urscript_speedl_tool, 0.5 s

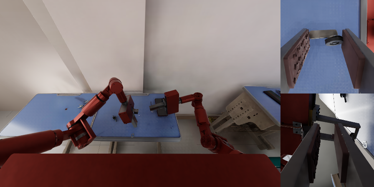R 73 518 340, -97 20 -17, 23 96 -16, 14. L -32 588 270, 32 90 -29, -4 -29 -96, 31. Base. Head 0 48. Camera 637, 0 74 67, 100 0 0

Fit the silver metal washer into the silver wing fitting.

speedl(in_tool([0.000, 0.000, 0.000, 0.00, 0.00, 0.00]), a=5) # right
rq_move(222) # right
speedl(in_tool([0.090, -0.038, -0.045, -0.12, 0.59, 0.59]), a=5) # left
rq_move(198) # left
set_base([0.000, 0.000, 0.000])
set_head([0.00, 0.00])
